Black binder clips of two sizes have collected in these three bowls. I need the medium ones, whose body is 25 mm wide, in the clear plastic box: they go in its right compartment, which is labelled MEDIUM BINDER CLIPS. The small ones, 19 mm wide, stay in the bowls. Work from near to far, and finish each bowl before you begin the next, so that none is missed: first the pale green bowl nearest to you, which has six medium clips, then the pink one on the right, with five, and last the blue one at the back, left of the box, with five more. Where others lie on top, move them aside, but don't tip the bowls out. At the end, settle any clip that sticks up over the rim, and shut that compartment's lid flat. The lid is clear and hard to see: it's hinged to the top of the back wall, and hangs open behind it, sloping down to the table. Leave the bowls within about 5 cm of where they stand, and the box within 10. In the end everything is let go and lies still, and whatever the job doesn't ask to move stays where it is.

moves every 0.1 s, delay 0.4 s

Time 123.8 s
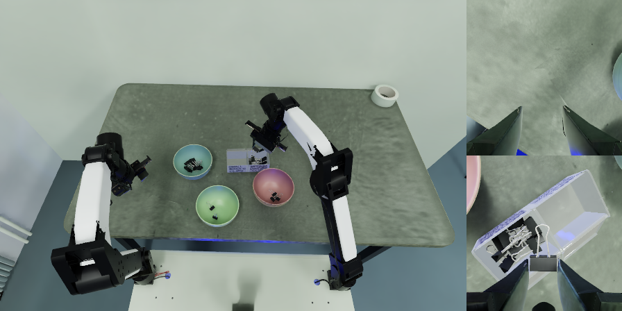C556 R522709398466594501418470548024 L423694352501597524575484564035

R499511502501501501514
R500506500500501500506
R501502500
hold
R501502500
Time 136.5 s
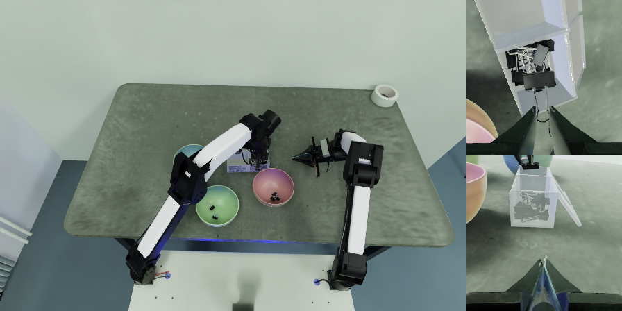C556 R560726399403525503502493600000 L528712393518595527512471595011

L498515502502498498490
L499514502
L501505503502499499514
L501498503501499499506
L500497503
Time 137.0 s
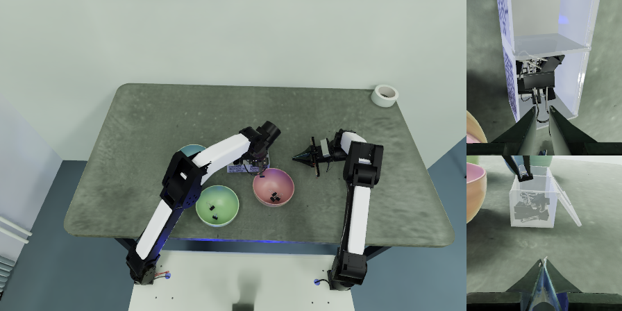C556 R560726399403525503502493600000 L527717393517591537493464593011

L500497502
L500498501
L500498501
hold
L497486500499506503500
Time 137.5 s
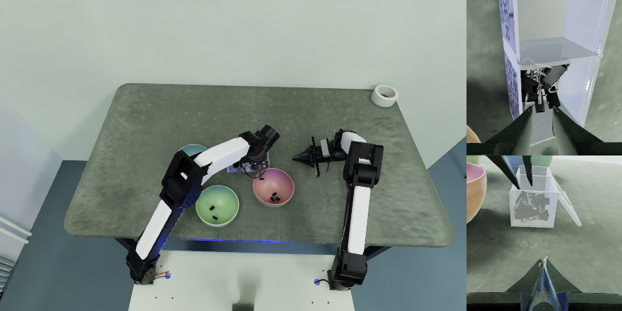C556 R560726399403525503502493600000 L527719393518591538492462592017

L495474499499511507500
L486475498498516510500
L476484495497519512500
L467494494496520512506
L464495496497520511506
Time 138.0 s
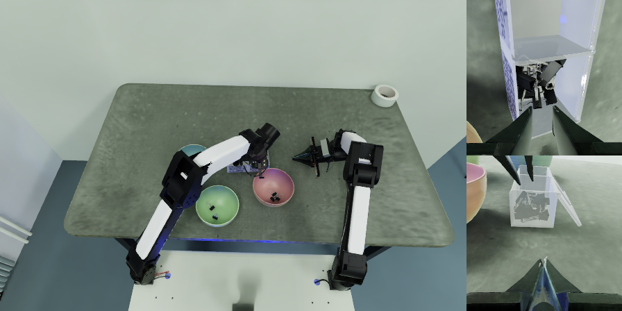C556 R560726399403525503502493600000 L527713394517591538498462592017

L463499496497520510506
L462502495497521510500
L463501495497521509500
L463500496497521509500
L463500496497521509505
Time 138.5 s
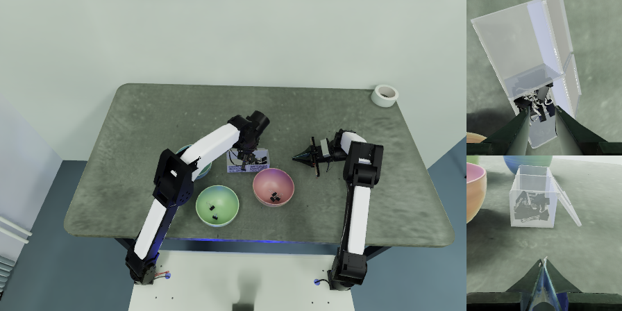C556 R560726399403525503502493600000 L513709394510595530530469590023

L463501495496521508505
L463500495496521508506
L463500496496521508500
L463500496496521507500
L463501495495521507500
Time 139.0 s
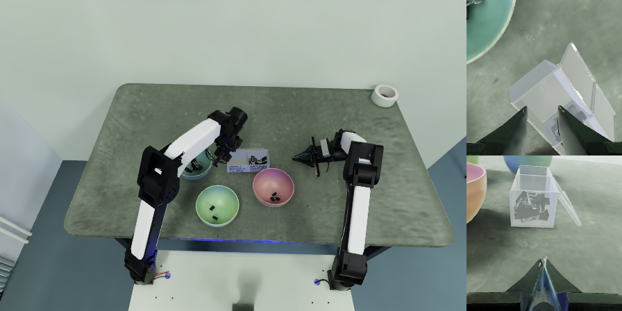C556 R560726399403525503502493600000 L494709393505597522559480578028

L466500496495519506505
L471500496496517505505
L477500496497514504500
L487499497498510502500
L490499498498508501500
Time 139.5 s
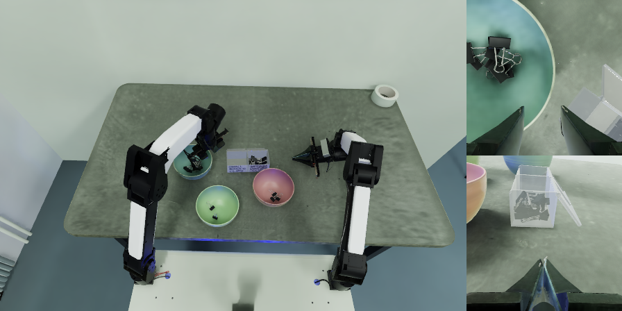C556 R560726399403525503502493600000 L476710392499599514581493558033

L490499498499507501500
L490499498499507501500
L491499499499506501500
L492500498499505501500
L492500498499505501500
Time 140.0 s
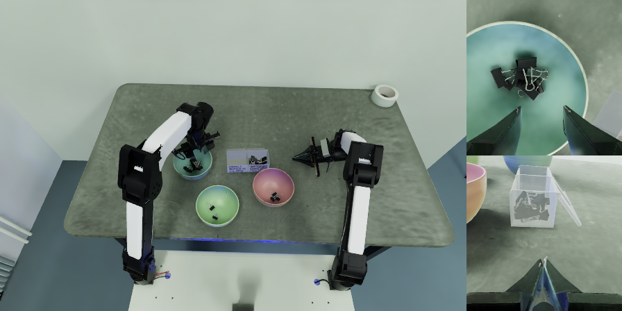C556 R560726399403525503502493600000 L468710391497599510589498546036

L492499499499505501500
L492499499499505501500
L495499499500503501500
L498498499
hold
